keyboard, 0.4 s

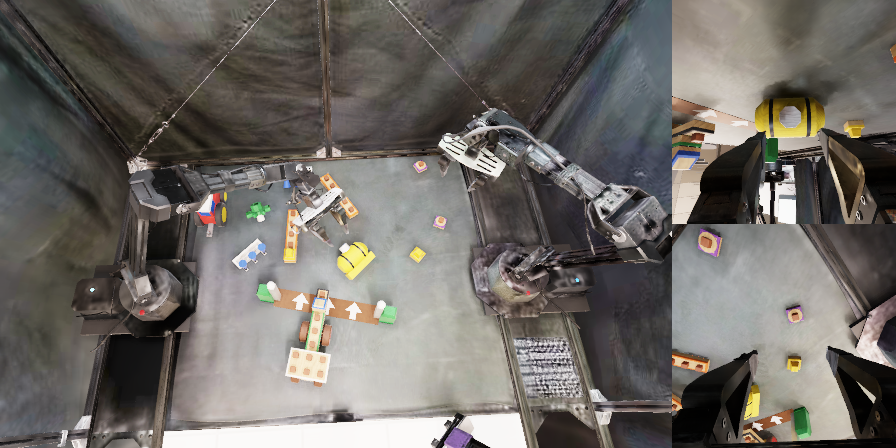R 301 837 505, -1 100 0, 81 1 -59, 64. L 0 963 403, 47 76 -46, 70 0 72, 49. Camera 1033, 0 91 42, 100 0 0

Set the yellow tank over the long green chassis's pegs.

L> d7 f13 s8
